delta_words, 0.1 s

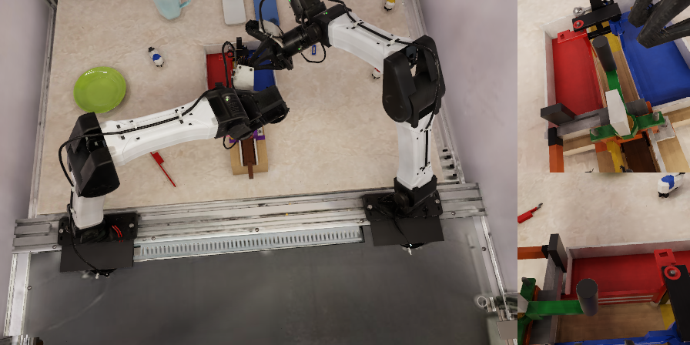R -11 785 526, -84 52 -16, -7 18 98, 24. L -57 764 409, -10 71 70, 97 21 -7, 19. Camera 912, 0 96 28, 100 0 0

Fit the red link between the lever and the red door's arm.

R left 1 up 10 near 7 ccw 1 tipleft 1 close 1 L left 28 up 22 away 1 tipnear 4 cw 9 tipleft 9 open 1
